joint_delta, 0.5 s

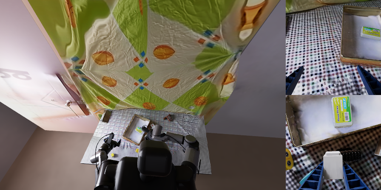R joints -65 -40 73 -97 124 -60 111, 380 -8 98, 19 28 -94, 82 -57 0, 31. L joints 22 10 21 -121 -124 -54 -47, 337 312 125, 78 -21 -59, -24 -97 2, 101. Camera -62 17 1338, 63 4 -78, 7 -100 1

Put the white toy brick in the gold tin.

R458652510652494503470484
